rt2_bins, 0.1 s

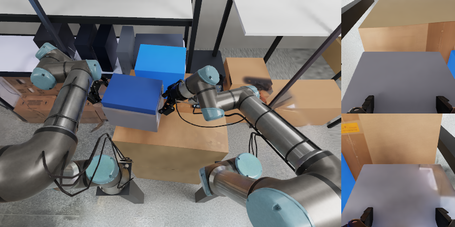R 293 65 241, 11 60 -79, -98 19 0, 88. L 340 317 243, -11 -60 -79, 98 -19 0, 87. Camera -192 48 983, 50 -3 -86, -2 -100 3

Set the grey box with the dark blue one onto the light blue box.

0 134 124 144 129 129 129 0 133 125 144 128 128 129 1
